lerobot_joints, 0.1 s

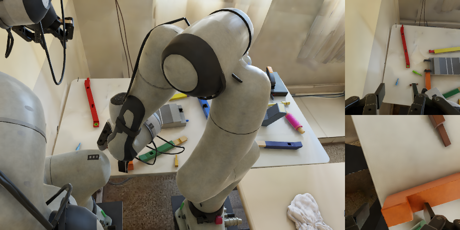R joints 29 3 18 -164 1 165 -28, 225 52 33, -3 0 -100, 96 -27 -3, 87. L joints 10 -63 -4 -139 -5 101 2, 312 223 530, 42 4 -90, 9 -100 0, 48. Camera -317 -1 922, 66 -13 -74, -12 -99 7
{"right_j1.pos": 29.3, "right_j2.pos": 2.8, "right_j3.pos": 17.7, "right_j4.pos": -164.5, "right_j5.pos": 0.9, "right_j6.pos": 164.9, "right_j7.pos": -28.0, "right_grip.pos": 99, "left_j1.pos": 9.7, "left_j2.pos": -62.7, "left_j3.pos": -4.1, "left_j4.pos": -139.1, "left_j5.pos": -4.6, "left_j6.pos": 101.2, "left_j7.pos": 2.2, "left_grip.pos": 54}

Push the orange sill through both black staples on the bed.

{"right_j1.pos": 28.9, "right_j2.pos": 1.5, "right_j3.pos": 17.7, "right_j4.pos": -165.1, "right_j5.pos": -1.7, "right_j6.pos": 165.8, "right_j7.pos": -41.2, "right_grip.pos": 99, "left_j1.pos": 9.7, "left_j2.pos": -62.7, "left_j3.pos": -4.1, "left_j4.pos": -139.1, "left_j5.pos": -4.6, "left_j6.pos": 101.2, "left_j7.pos": 2.2, "left_grip.pos": 54}
